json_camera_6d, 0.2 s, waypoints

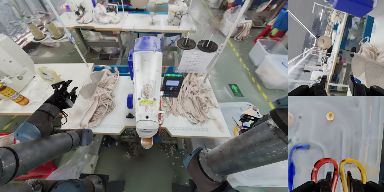R 667 260 754, 3 59 81, -100 8 -2, 31. L -405 -62 638, 8 -68 73, 22 72 65, 44. Camera 754, -3 -59 -81
{"right": {"position": [0.667, 0.260, 0.754], "rotation": [0.077, 0.806, -0.587, -0.996, 0.082, -0.019], "gripper": 0.031}, "left": {"position": [-0.405, -0.062, 0.638], "rotation": [0.972, -0.108, -0.211, 0.222, 0.723, 0.654], "gripper": 0.044}}

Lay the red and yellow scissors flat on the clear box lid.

{"right": {"position": [0.675, 0.311, 0.791], "rotation": [0.049, 0.807, -0.588, -0.998, 0.058, -0.003], "gripper": 0.000}, "left": {"position": [-0.405, -0.062, 0.639], "rotation": [0.971, -0.108, -0.213, 0.224, 0.727, 0.649], "gripper": 0.044}}
